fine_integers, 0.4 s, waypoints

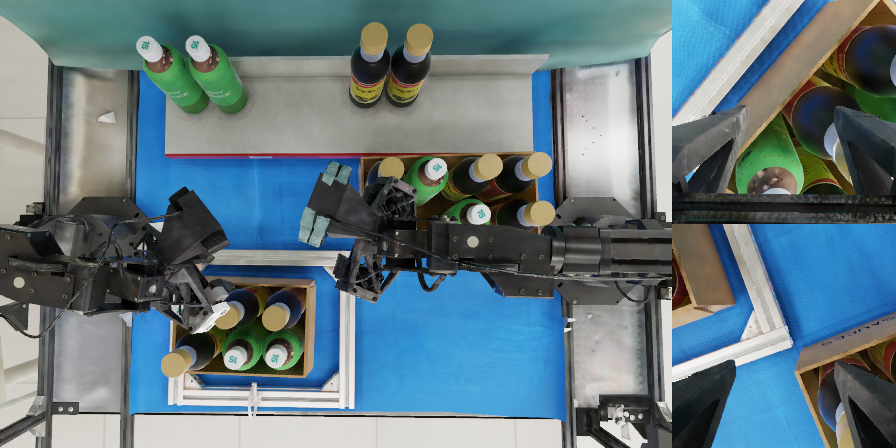R 21 -5 266, 6 43 -90, 93 -36 -11, 55. L -33 187 250, 2 -35 -94, -73 -65 23, 48. Camera 3 2 870, 6 2 -100, 0 -100 -2
2099,-528,26614,-23034,-15445,-4316,5525,-3253,18698,24993,25851,-11101,2226,4765

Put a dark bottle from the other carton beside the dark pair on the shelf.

11020,-7398,30977,-28221,-11471,-2530,5420,-9621,24550,28248,29255,-11204,-19,4678
